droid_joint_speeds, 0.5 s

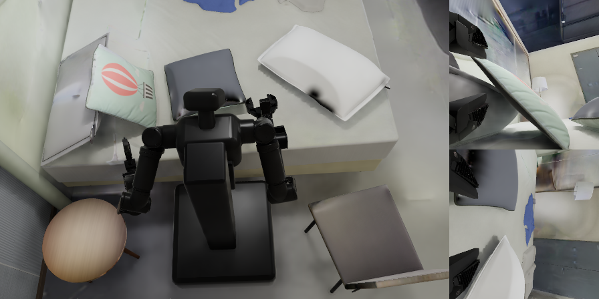R joints 44 -10 -7 -150 -11 24 4, 381 -234 215, 96 13 -24, 14 -99 2, 82. L joints 53 18 17 -96 -65 0 67, 201 469 153, 91 18 37, 34 20 -92, 62. Camera -817 -131 1953, 46 4 -89, -3 -100 -6

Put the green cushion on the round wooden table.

[0.00, 0.00, 0.00, 0.00, 0.00, 0.00, 0.00, 0.00, 0.06, 0.02, -0.04, -0.11, -0.41, 0.64, -0.30, 0.35]
